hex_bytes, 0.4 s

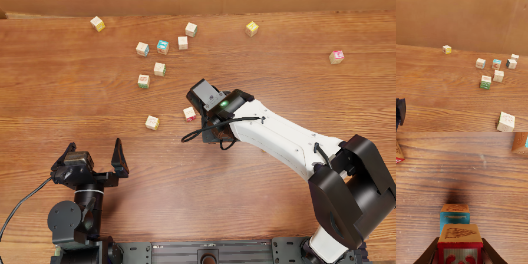R 60 722 244, 1 98 19, 100 -2 5, 29. L -232 604 173, -5 11 99, 99 -8 6, 96. Camera 790, 0 95 32, 100 0 0

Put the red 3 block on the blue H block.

8008018007F97FD809CE2800800800800800800018
